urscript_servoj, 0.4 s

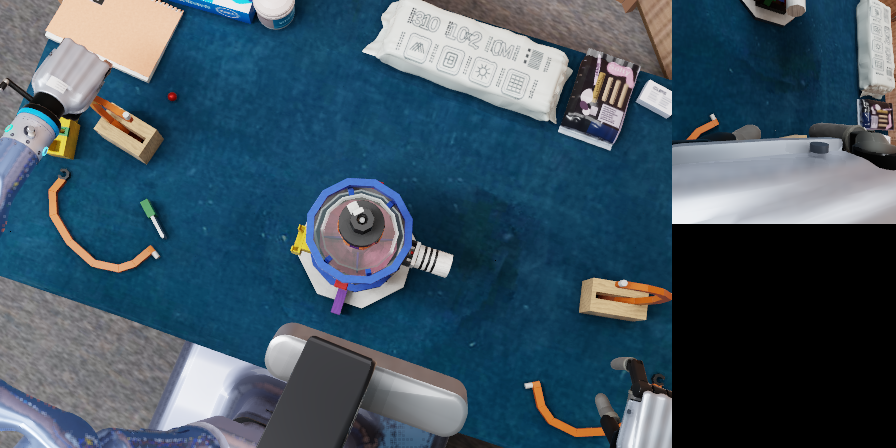R joints -30 -54 46 -116 -107 58 11, 308 -383 283, 39 51 -76, 89 2 46, 40, tips -23 76 135, -29 134 134, -29 84 76, -47 87 73, -63 88 64. L joints -26 -48 -22 -87 71 29 23, 458 484 195, 0 0 -100, 98 -20 0, 26, tips 32 85 133, 37 130 131, 36 85 76, 53 87 71, 71 91 66. Camera 214 -22 1363, 16 6 -99, 35 -94 0
servoj([-0.5265, -0.9451, 0.8044, -2.0254, -1.8634, 1.0103, 0.1865]) # right
rq_move(151) # right
set_thumb([-0.023, 0.076, 0.135]) # right
set_index([-0.029, 0.134, 0.134]) # right
set_middle([-0.029, 0.084, 0.076]) # right
set_ring([-0.047, 0.087, 0.073]) # right
set_little([-0.063, 0.088, 0.064]) # right
servoj([-0.4494, -0.8438, -0.3843, -1.5258, 1.2362, 0.5070, 0.4091]) # left
rq_move(188) # left
set_thumb([0.032, 0.085, 0.133]) # left
set_index([0.037, 0.130, 0.131]) # left
set_middle([0.036, 0.085, 0.076]) # left
set_ring([0.053, 0.087, 0.071]) # left
set_little([0.071, 0.091, 0.066]) # left

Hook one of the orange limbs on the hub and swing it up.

servoj([-0.5282, -0.9457, 0.8044, -2.0221, -1.8642, 1.0147, 0.1860]) # right
rq_move(131) # right
set_thumb([-0.023, 0.077, 0.135]) # right
set_index([-0.029, 0.133, 0.134]) # right
servoj([-0.4474, -0.8644, -0.3805, -1.5128, 1.2385, 0.5155, 0.4160]) # left
rq_move(193) # left
